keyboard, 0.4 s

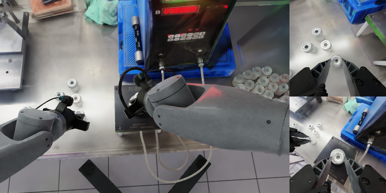R -12 707 263, -27 88 39, 82 1 57, 30. L -217 824 246, 15 88 45, 95 0 -31, 29. Camera 879, 0 94 35, 100 0 0

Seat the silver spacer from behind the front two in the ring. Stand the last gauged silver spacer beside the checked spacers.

R> a2 f8 s1 x13 L> f6 w1 x13
